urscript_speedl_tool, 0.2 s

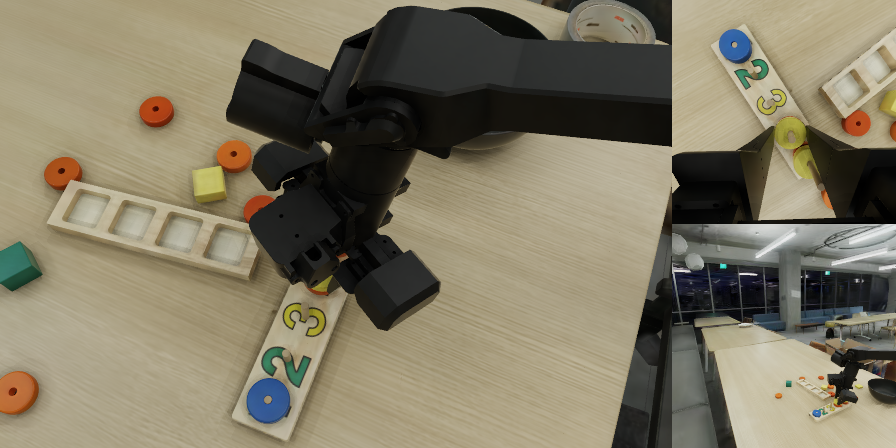R -15 509 209, -25 95 -18, -60 -1 80, 34. Camera 549, -1 89 45, 100 1 0

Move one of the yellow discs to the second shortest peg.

speedl(in_tool([0.000, 0.000, 0.000, 0.00, 0.00, 0.00]), a=5)
rq_move(187)
